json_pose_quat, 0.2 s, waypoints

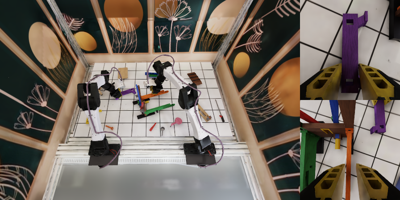R 397 -7 92, -17 44 -88, 94 33 -2, 22. L 429 248 18, 11 -48 -87, -93 -37 8, 33. Camera -182 3 951, 51 1 -86, -1 -100 -1
{"right": {"position": [0.397, -0.007, 0.092], "rotation": [0.204, -0.562, -0.790, -0.134], "gripper": 0.022}, "left": {"position": [0.429, 0.248, 0.018], "rotation": [0.176, 0.805, -0.534, 0.188], "gripper": 0.033}}

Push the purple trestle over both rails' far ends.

{"right": {"rotation": [0.204, -0.562, -0.790, -0.135]}, "left": {"position": [0.426, 0.247, 0.038], "rotation": [0.182, 0.807, -0.532, 0.181], "gripper": 0.000}}
